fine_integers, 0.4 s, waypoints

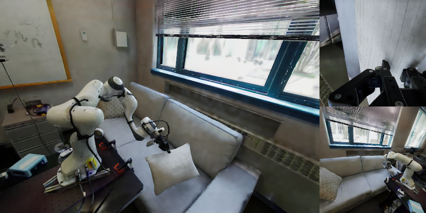R 531 -173 247, 20 -72 -66, 6 68 -73, 20. Camera -72 -671 1043, 62 65 -44, 74 -67 5
53095,-17283,24698,-304,26872,-11761,2035

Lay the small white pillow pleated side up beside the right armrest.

54509,-18662,19033,-1273,25270,-13550,44
